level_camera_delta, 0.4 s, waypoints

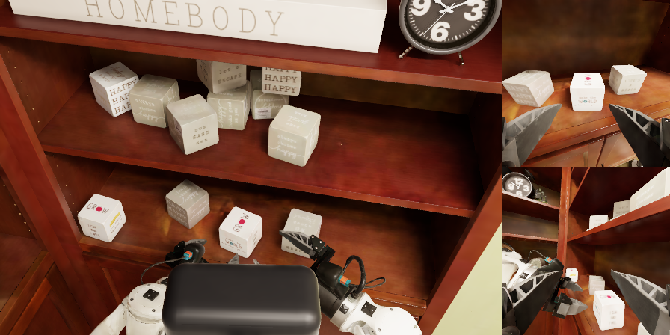R 35 702 495, -78 -17 60, 61 -6 79, 85. L -70 817 574, 43 37 82, 88 0 -47, 85. Camera 889, 0 70 72, 100 0 0

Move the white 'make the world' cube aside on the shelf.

R560501469496499499500 L523519541500500500500
